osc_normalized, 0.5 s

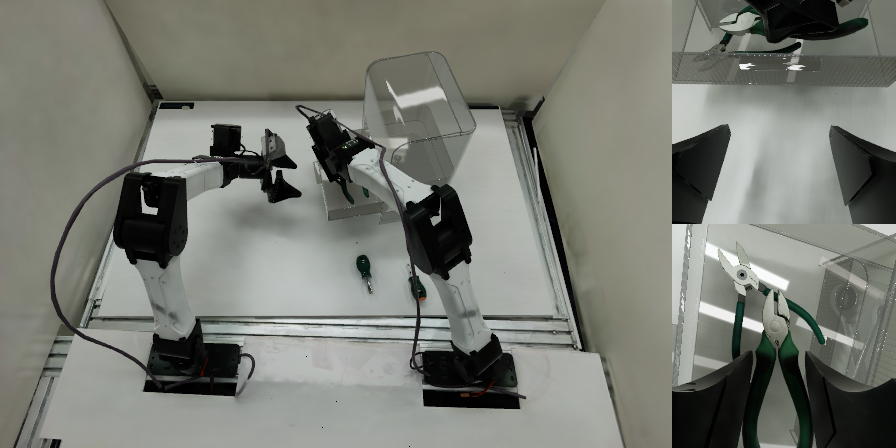R 484 -18 95, 68 3 -74, 36 -88 30, 44. L 444 110 96, 20 -93 -31, -98 -22 2, 87. Camera -130 -24 913, 47 2 -88, 3 -100 -1

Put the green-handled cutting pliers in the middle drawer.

[-0.012, 0.004, -0.042, -0.002, 0.005, 0.011, 0.24, 0.000, 0.000, 0.000, 0.000, 0.000, 0.000, -0.99]
